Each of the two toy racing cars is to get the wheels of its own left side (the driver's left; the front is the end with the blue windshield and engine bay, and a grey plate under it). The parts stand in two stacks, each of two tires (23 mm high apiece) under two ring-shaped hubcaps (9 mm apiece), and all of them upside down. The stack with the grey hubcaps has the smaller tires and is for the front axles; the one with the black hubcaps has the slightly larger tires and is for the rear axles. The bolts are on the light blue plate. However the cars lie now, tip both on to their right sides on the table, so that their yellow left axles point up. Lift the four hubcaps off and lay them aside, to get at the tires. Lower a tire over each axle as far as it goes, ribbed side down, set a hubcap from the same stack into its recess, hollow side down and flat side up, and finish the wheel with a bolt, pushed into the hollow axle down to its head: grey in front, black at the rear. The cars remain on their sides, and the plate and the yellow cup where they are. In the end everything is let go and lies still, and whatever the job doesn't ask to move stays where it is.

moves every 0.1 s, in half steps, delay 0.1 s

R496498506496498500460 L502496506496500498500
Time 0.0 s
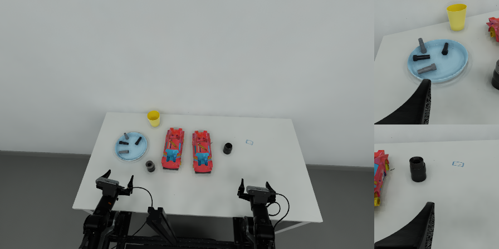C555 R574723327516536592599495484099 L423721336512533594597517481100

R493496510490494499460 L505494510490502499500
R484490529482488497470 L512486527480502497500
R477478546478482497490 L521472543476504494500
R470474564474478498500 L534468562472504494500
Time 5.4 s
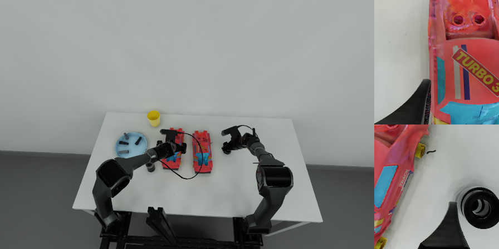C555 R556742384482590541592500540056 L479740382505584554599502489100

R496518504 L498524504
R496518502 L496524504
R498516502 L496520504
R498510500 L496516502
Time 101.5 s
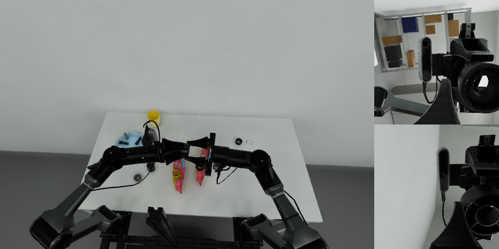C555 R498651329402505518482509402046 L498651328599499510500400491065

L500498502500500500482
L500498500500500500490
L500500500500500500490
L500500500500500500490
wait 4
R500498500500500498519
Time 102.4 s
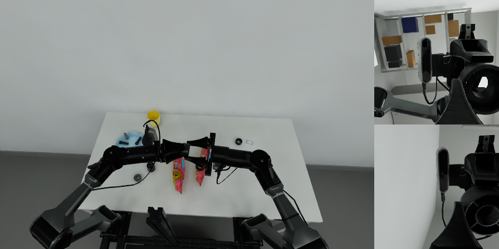C555 R498650329402505518482509402046 L498651328599499510500400491046

R500500500500500498519
R500500500500500500513
hold
hold
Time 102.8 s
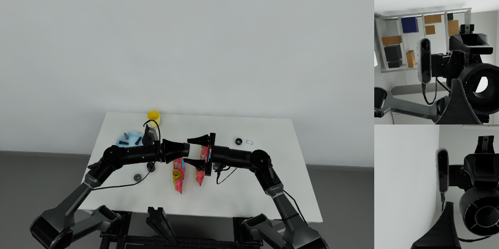C555 R498651329402505518482508402063 L498650329599499510500400491046

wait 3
R514500499 L490504499
R526500498500502498500 L480506497500500504490
R537518514499502488492 L476524496503498516490
R539536522501500478492 L475542490506500528490
R532554534500500470495 L483554485508500536490
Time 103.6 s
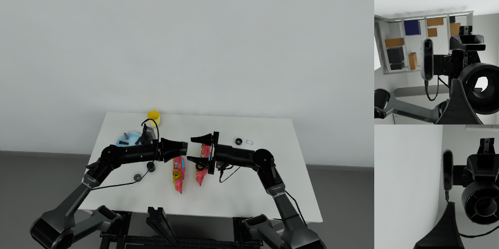C555 R501652332402508521480509402059 L496652330599503512504401491046

R521566547500502464500 L489556485508502538490
R515566549498502466500 L491546489510500533490
R517566551500502466500 L491544489510500533490
R521568553498502466500 L491544491510500533490
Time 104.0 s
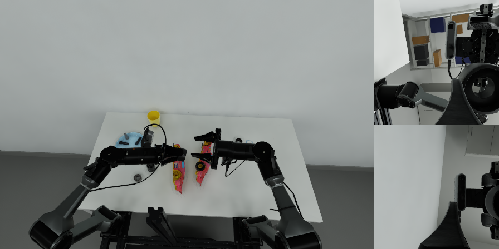C555 R504660338405523521481512403056 L494660329597520512521403488046

R521564551500500466500 L492542493510498531490
R525566549500500466500 L490542497510498531490
R529568548500500464500 L488544501510496531490
R531566548500500466500 L488542503512496531490
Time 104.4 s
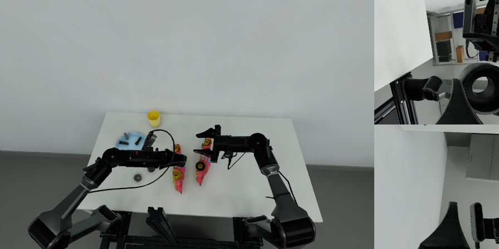C555 R508672348412542522482514403056 L493669327592538512540410483046

R535568548500498464500 L488544507510496533490
R539568548498498464500 L487546509510496533490
R541566546498498466500 L487548511510496531490
R545566545498498466500 L489552511510496533490
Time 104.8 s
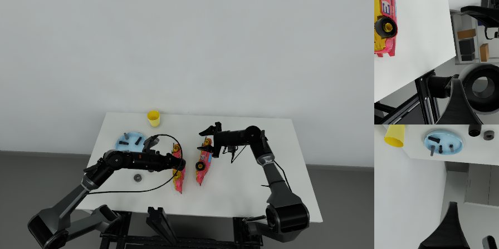C555 R512683356421558522485516402056 L492676327583553515555419479046

R547566543500498464500 L489550511510496533490
R549566543500496464500 L489548513510496533490
R551566543498496464500 L487548513510496531490
R555566543498496464500 L487550511510496533490
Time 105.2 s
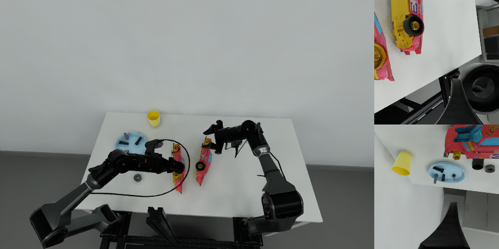C555 R519694364433571520489518402056 L490684327573567517569431476046

R557564541498496466500 L487550509510496533490
R558562538498496464500 L487552509510496533490
R561560540498496464500 L485552511510496533490
R563558540498496464500 L485550509510496533490
